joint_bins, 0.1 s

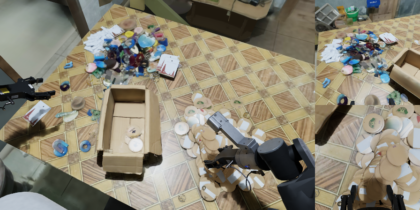R joints 57 63 -59 -109 34 67 52, 395 -176 72, 11 36 -93, 87 -49 -9, 61. L joints 27 41 -58 -119 -17 56 -68, 360 433 185, 76 -30 -58, -37 -93 1, 70. Camera 151 -69 762, 45 19 -88, 39 -92 0

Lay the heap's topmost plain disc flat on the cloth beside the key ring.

155 115 96 140 183 127 73 225 128 128 128 128 128 128 128 255
